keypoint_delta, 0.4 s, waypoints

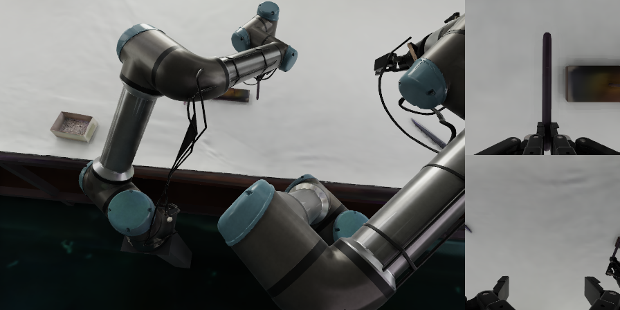R 438 517 524, 6 87 50, -100 2 9, 88. L 135 877 850, 0 100 0, -100 0 10, 9. Camera 954, 2 88 47, 100 -2 0

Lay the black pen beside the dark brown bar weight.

L522503490508500499490500501
